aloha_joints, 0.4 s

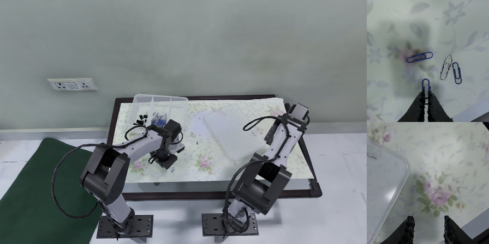R joints -37 87 70 -54 0 -1, 269 -407 136, 25 -20 -95, -61 -79 1, 30. L joints -32 96 59 -52 0 12, 239 50 40, 1 -1 -100, -70 -71 0, 6. Camera -153 -37 938, 56 0 -83, -2 -100 -2
[-0.558, 1.673, 1.033, -0.912, -0.003, 0.210, 0.06, -0.653, 1.526, 1.230, -0.940, 0.002, -0.009, 0.31]

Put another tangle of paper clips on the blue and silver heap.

[-0.558, 1.630, 1.079, -1.009, -0.002, 0.217, 0.03, -0.653, 1.526, 1.230, -0.940, 0.002, -0.009, 0.32]
